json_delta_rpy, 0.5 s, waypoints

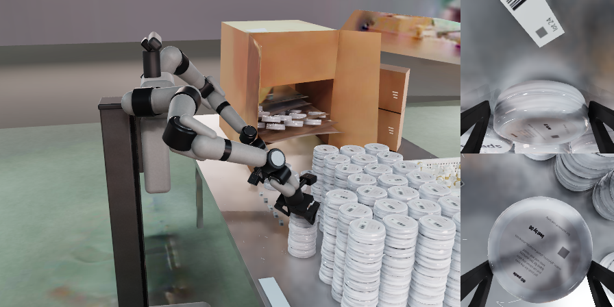R 431 -359 135, 35 31 -88, 67 -75 0, 86. L 462 171 21, 28 20 -94, -61 79 -1, 89. Camera -7 -1744 876, 14 93 -34, 99 -15 0

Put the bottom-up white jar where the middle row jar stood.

{"right": {"position": {"x": -7.6, "y": -7.0, "z": 16.5}, "grip": 1.00}, "left": {"position": {"x": -2.3, "y": -1.3, "z": 10.7}, "rotation": {"roll": -0.1, "pitch": -0.1, "yaw": 0.1}, "grip": 0.50}}
